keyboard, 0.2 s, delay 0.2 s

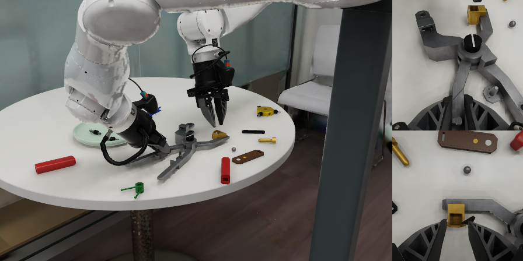R 57 410 1021, 18 96 -20, -72 -1 -70, 29. L -79 447 926, 51 71 49, 69 0 -72, 12. Camera 465, 0 39 92, 100 0 0

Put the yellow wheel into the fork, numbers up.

R> d13 r13 w44 k3 e15 j1 z39 L> d36 r19 w28 q2 z17
